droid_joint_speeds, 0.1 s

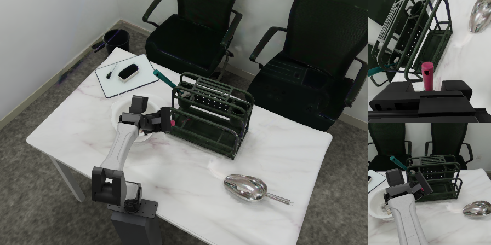R joints 1 63 57 -47 29 74, 286 -41 179, 54 -47 -70, -84 -25 -48, 17. Camera -473 -314 1302, 58 12 -81, 21 -98 0

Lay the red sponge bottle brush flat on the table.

[-0.44, 0.11, 0.33, -0.41, -0.52, 0.15, 1.00]
